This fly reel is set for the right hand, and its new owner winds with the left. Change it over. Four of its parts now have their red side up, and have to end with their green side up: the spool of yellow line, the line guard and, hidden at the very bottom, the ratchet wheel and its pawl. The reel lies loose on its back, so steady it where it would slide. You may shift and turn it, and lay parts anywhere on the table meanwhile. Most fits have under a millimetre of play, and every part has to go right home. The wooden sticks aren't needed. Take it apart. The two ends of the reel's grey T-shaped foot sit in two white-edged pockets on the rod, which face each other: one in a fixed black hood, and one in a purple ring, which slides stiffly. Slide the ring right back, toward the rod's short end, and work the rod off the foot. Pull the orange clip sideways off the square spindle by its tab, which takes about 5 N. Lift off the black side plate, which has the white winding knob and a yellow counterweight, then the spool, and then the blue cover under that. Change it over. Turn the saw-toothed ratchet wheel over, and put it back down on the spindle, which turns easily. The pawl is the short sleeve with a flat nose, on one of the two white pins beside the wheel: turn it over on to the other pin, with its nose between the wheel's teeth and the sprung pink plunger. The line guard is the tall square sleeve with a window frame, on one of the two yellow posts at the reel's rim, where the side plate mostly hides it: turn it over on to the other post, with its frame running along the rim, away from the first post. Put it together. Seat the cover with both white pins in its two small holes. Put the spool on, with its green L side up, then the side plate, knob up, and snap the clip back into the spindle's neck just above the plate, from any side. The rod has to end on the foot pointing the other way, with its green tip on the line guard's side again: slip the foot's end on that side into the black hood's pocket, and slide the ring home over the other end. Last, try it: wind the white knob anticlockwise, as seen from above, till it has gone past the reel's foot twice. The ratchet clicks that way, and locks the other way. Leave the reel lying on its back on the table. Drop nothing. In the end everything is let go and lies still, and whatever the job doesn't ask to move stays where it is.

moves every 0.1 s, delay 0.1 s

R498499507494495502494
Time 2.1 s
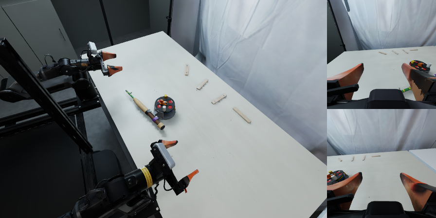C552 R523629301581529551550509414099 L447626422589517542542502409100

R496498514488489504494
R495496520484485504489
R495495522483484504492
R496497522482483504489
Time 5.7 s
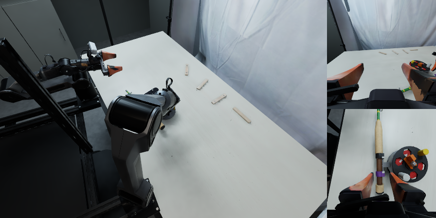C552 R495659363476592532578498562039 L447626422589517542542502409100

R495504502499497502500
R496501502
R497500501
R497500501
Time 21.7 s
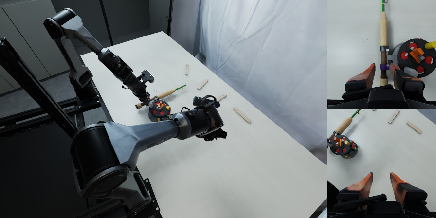C552 R537634328513592538594501466043 L482659390533592522553501415037

R502497501
R501498501
hold
hold
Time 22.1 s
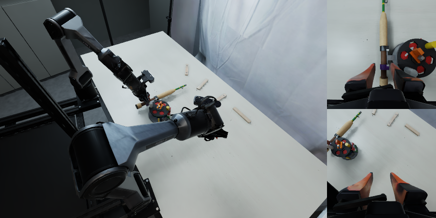C552 R538633329514591540594501465043 L482659390533592522553501415037

hold
L501505499
L502510498500499499500
L502512498500499498500
L500513499
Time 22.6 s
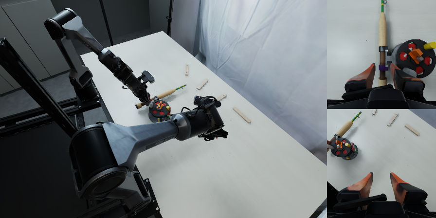C552 R538633329514591540594501465043 L483660390534591521553500415037

L498513501
L497514501
L497514501
L497514501
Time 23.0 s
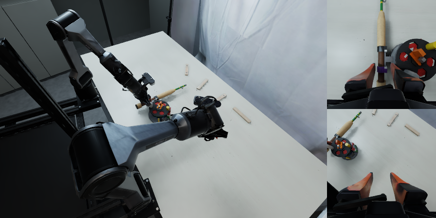C552 R538633329514591540594501465043 L484663389536591521553499415037

L497510502
L496507502
L496505502
L496505502
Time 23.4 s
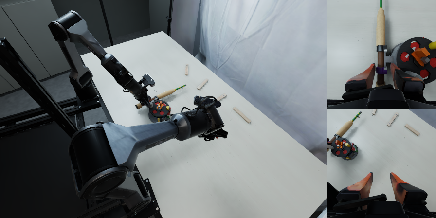C552 R538633329514591540594501465043 L484664389536591521553499415037

L496505502
L496505502
L496504502
L498503501
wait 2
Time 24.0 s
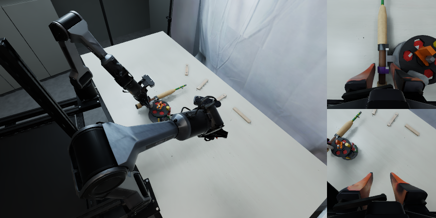C552 R538633329514591540594501465043 L483666390535591522553500415037

hold
hold
L500500500500500500463
L500500500500500500463
L500500501500500500472
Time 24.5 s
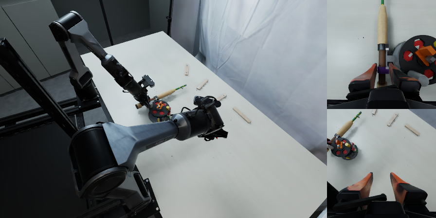C552 R538633329514591540594501465043 L483666390535591522553500415028

L500500500500500500472
L500500500500500500472
L504500503500508500490
L508499506500516500490
L512499507500523499490
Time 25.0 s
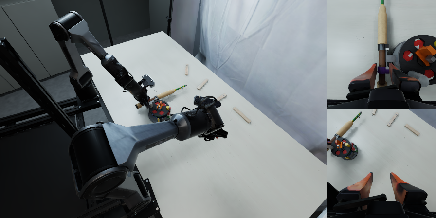C552 R538633329514591540594501465043 L483666390535591521550501413028

L514499507500526499490
L515498505499526499490
L515498505499525499490
L515498504499525499490
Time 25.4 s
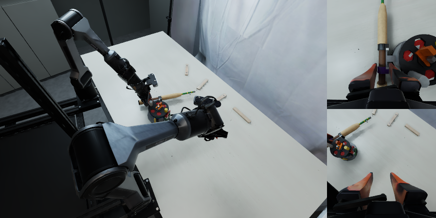C552 R538633329514591540594501465043 L487666393539591511524501403028

L516498502500525499490
R499506509499493500500 L518498500500526499490
R498511518499485500500 L519499499500526499490
R497516525499480501500 L519499498500526499490
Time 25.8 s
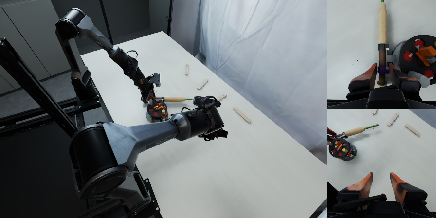C552 R537634329512591540595501469043 L491666395540592499496500400028

R497518529499477501500 L519499497500525499490
R497519530500477500500 L518499495500525499490
R496520530501477500500 L518499494499524500490
R495521530501477500500 L517499493499524500490
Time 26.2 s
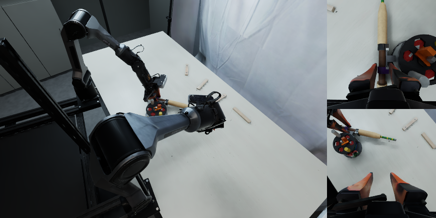C552 R535639338501591541600502493043 L497666394538592488467501406028

R494522530501477500500 L517499492499524500490
R492523529502477500500 L516499491499525500490
R491524529502477500500 L515499489499525500490
R490523527503478500500 L513499488498523501490
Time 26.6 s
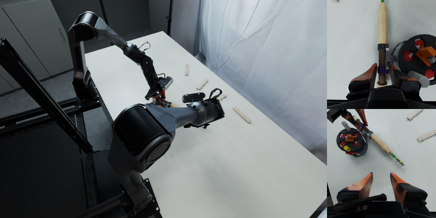C552 R532647347489591541598503520043 L502666392533592478442501418028

R491521524503481500500 L511499488498520501490
R493518520502484500500 L509499489498516501490
R496512513501491500500 L505499491498510501490
R497510510501493500500 L504499492498508501490
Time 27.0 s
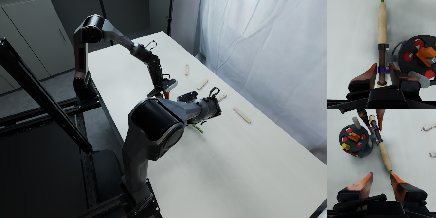C552 R529653354480589540592502540043 L506666390528592471426501432028

R497510509501493500500 L504499493498508500490
R496510510501493500500 L504500493499508500490
R496510509501493500500 L503500493499508500490
R497509509501494501500 L503499493498507501490
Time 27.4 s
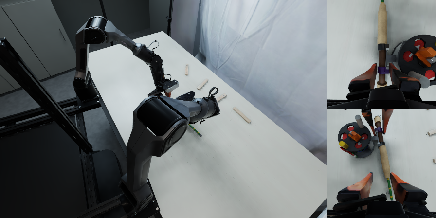C552 R528655356478589540588501547043 L507666389526592469421501438028

R497509508501494501500 L502499493499507501490
R497509508501495501500 L502500493499507501490
R496508507500495500500 L502500494499506501490
R497506505500497500500 L501500494499504501490
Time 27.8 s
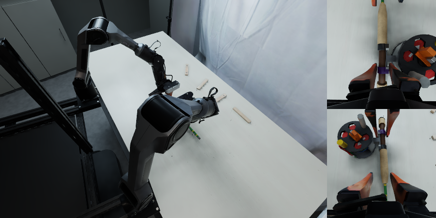C552 R527658358475588540586500552043 L508666388523592468418501443028

R499504503 L500499495499503501490
R501503502 L500499495
R500503502 L500500495
R500503502 L500500495
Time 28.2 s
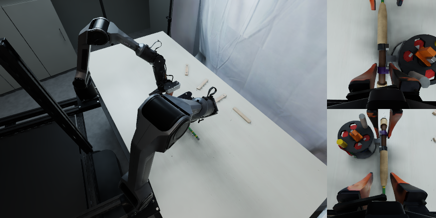C552 R526658359475588540585500553043 L509666388522592467417501445028

R500503502 L500500496
R500502501 L499500496
L499500497
L499500497
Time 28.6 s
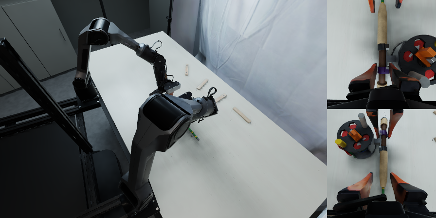C552 R526659359475588539585500553043 L509666388522592467416500446028

L499500497
L499500498
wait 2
R500508503
R500513505499500501500
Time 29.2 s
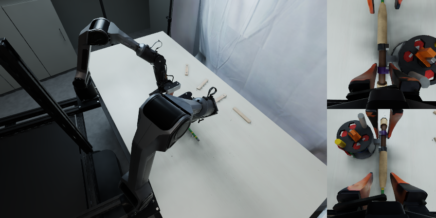C552 R526659359475588539585500553043 L509666388522592467416501446028

R500515505
R500513503
R501511502
R501510501
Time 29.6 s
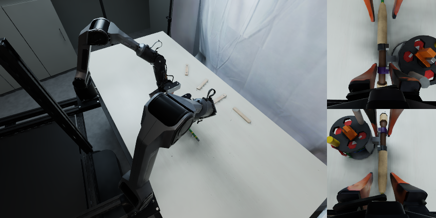C552 R526663361474588539585502553043 L509666387522592467416500446028

R500510500
R499510499
R499511498
R498509497
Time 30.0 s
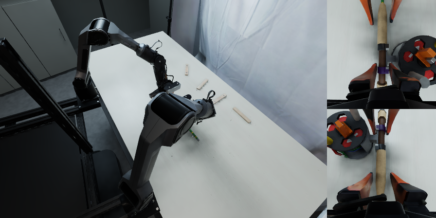C552 R527666362475588539585501553043 L509666387522592467416500446028

R497507497
R497504496
R497503496
R497503496
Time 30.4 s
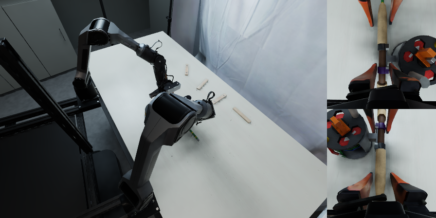C552 R527667362475588540585500553043 L509666387522592466416500446028

R498503496
R498502497
R499501498
hold
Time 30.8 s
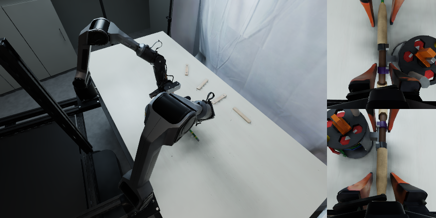C552 R526668361474588539584501554043 L509666387522592466416500446028

hold
hold
R501500500501501500460
R501500500501501500460
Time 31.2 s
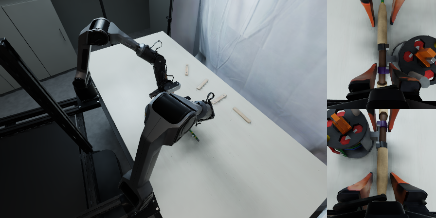C552 R526668361474588539584501554035 L509666387522592466416500446028

R501500500500500500473
R501499500500500500475
R501499500500500500475
R501499500500500500475
R502499498 L498500504
R504500496 L495501507
R505500494 L493501510
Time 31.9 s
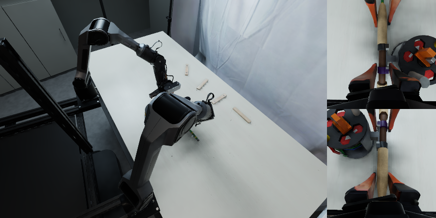C552 R526668361474588539585501553026 L509666387522592466416500446028

R506500492 L491501513
R507500492 L490501515
R507500492 L489501517
R507500492 L490501517
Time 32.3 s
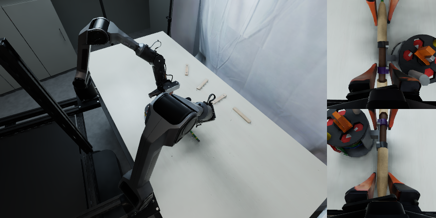C552 R526668360473588539584502554026 L508666388522591465416500446028

R507500492 L490501517
R508500492 L490501517
R508500493 L490501517
R507499494 L492500515
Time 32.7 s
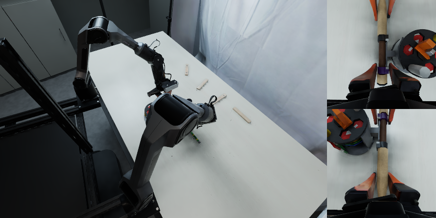C552 R527669358473588539584503554026 L506666390522591464416499446028

R507499495 L493500514
R508499495 L494500514
R507499495 L494500514
R508499495 L494500514
R507500496 L494500514
R507500496 L494500514
R507500496 L494500514
R504499498 L496499508502500500514
R500498499 L499498502502501500512
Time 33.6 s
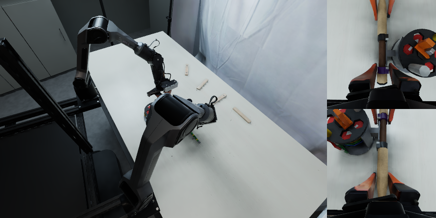C552 R527669358472588539584503554026 L506666390522591464416499446029

R500498499 L499486503502500500510
R499497501 L502473506503499499500
R499497502 L503460506503498498500
R499497502 L503450505503497497500
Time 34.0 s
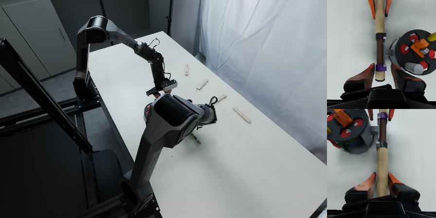C552 R527669357473588539584502554026 L504664389519591464416496446039

R499497502 L504446505503497496500
R499497502 L505461507503497496500
R498498502 L503471501504489497494
R498498501 L501477494506482498494
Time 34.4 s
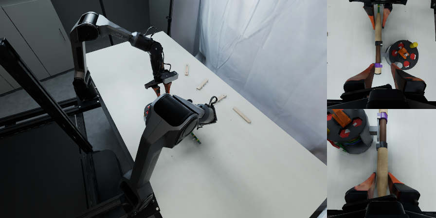C552 R528669357474588539585502553026 L504651388518592464417495445038

R498499501 L500481488507477498491
R498499501 L500486487507474497494
L502490487505473495493
L503490486503473493495
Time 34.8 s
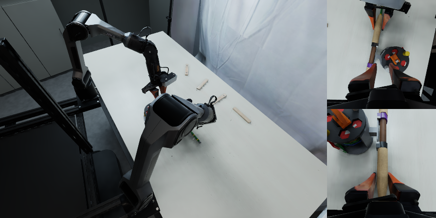C552 R528668358474588539585501553026 L500648380519595474431495428028

L504489485500474490500
L505488485499477488500
L507487489498482488500
L510491494499487489500
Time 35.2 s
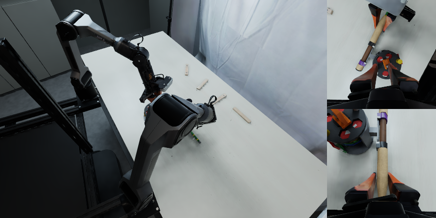C552 R527668358474588539585501553026 L496649373527595482451497413025

L511495497499490490500
L512497499499492490500
L512496500499494491500
L512495501499495491500
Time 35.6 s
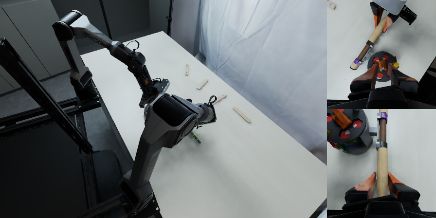C552 R527668358474588539585501553026 L495651370531594484460497408025

L512495500500495491500
L512496500500495491500
L513495500500496491500
L513493502499497492500
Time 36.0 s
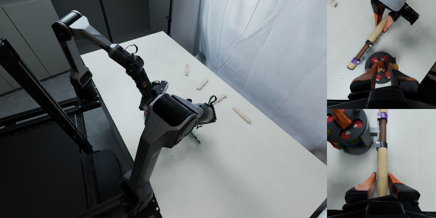C552 R527668358474588539584501554026 L495652369533593485465498406025

L513492503500498492500
L513492504500499493500
L513491504500499493500
L513491504500500493500
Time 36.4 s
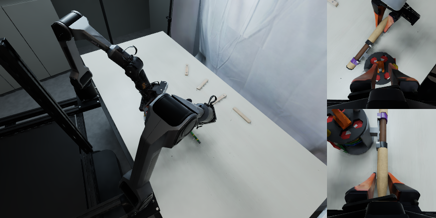C552 R527668358474588539584501554026 L495653368534593486466498406025

L513491504500500493500
L510492503500500494500
L507494503500500496500
L504495503
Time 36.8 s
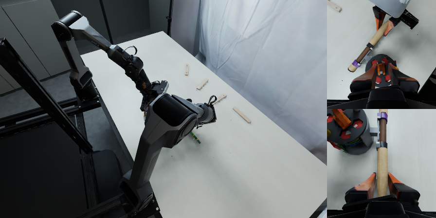C552 R527668358474588539584501554026 L497652368538591486466500406025

L502496502
L501497501
hold
hold
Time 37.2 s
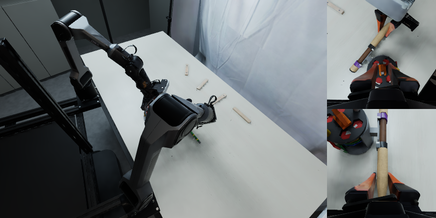C552 R527668358474588539584501554026 L498651369539591486466500406025

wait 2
L501503501499495500500
L501506502499490499500
L501508503499488499500
L499510501499492500500
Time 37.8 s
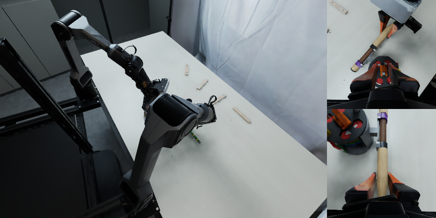C552 R527668358474588539584501554026 L499651370541590488472500404025

L498511499499496501500
L498513498
L498513497
L498512497
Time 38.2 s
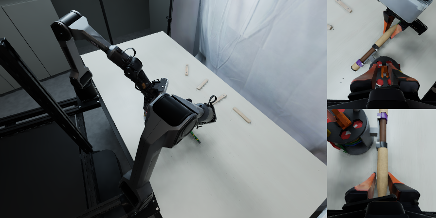C552 R527668358474588539584501554026 L499652371543589489476500403025

L497510498
L497509498
L497508498
L497508498
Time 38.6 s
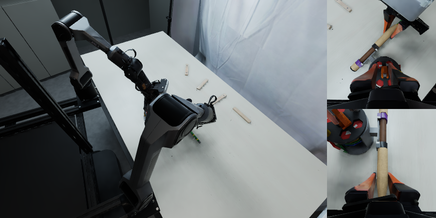C552 R527668358474588539584501554026 L499653371543590490476500403025

L497507498
L498504498
L499502499
hold
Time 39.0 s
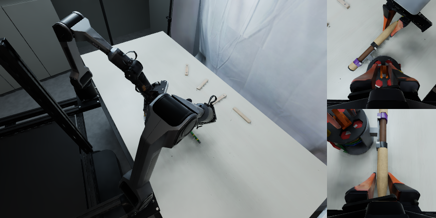C552 R527668358474588539584501554026 L499655370542590490477500403025

hold
hold
L500500500500500500475
L500500500500500500475
L500500500500500500490
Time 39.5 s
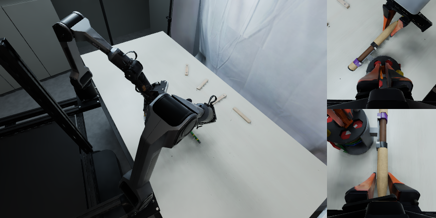C552 R527668358474588539584501554026 L499655370542590490477500403009

L500500501501500500493
L500500501501500500493
L500500501500500500493
L500500502500493500493
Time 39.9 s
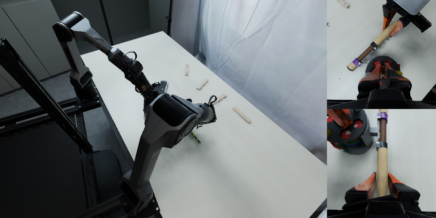C552 R527668358474588539584501554026 L499655370542590490477499403007

L500500504500486500493
L500500505500480500493
L499500505500479501493
L499500506500478501493
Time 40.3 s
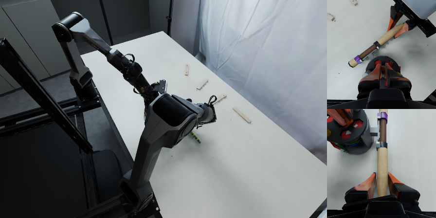C552 R527668358474588539584501554026 L499655371544590496492499400007

L499500506500478501493
L499500506500477501494
L499500506501477501494
L499500507501477501494
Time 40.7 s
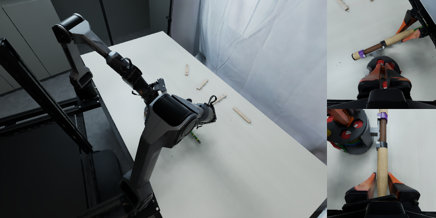C552 R527668358474588539584501554026 L499655372543590506517498401007

L499500507501477501494
L498500507501477501494
L498500507501477501494
R499501499 L503500508501484500494
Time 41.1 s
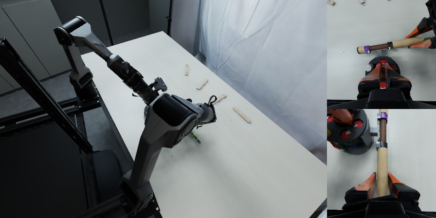C552 R527668358474588539584501554026 L498655374540590516541499409007

R498501499 L507499509501491500494
R498500499 L511499509501497500494
R497501499 L514499510
R496501499 L512499509
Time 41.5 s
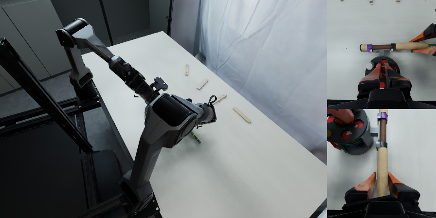C552 R528668358475588539585501553026 L499655374538590520550499413007

R496501498 L511498509
R496501498 L510498507
R496501498 L509499506
R497501498 L509498506
